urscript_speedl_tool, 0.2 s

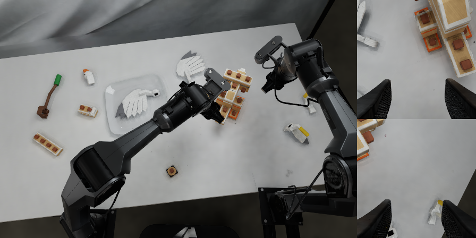R 280 627 409, 17 91 37, 76 -36 54, 51. L 46 678 349, 17 89 41, 70 19 -69, 52. Camera 840, -5 92 40, 100 6 0

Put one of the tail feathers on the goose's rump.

speedl(in_tool([-0.027, 0.018, 0.008, 0.08, 0.01, 0.39]), a=5) # right
rq_move(122) # right
speedl(in_tool([0.057, 0.047, 0.020, -0.02, 0.09, -0.40]), a=5) # left
rq_move(123) # left
